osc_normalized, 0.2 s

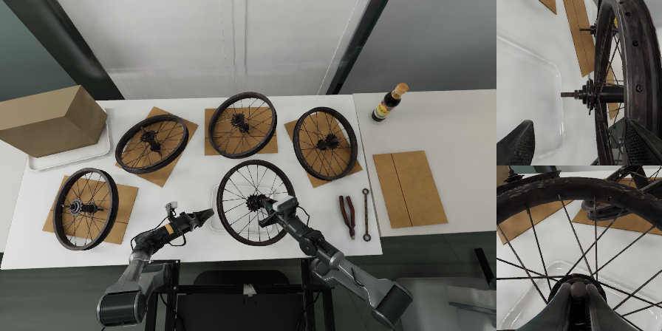R 227 -95 200, 69 56 -45, 47 -83 -31, 9. L 199 119 168, 48 -82 -32, -12 -42 90, 65. Camera 0 -10 1193, 34 -2 -94, -3 -100 1

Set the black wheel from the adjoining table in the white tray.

[-0.006, 0.012, -0.033, -0.006, 0.003, 0.007, 1.00, 0.000, 0.000, 0.000, 0.000, 0.000, 0.000, -0.31]
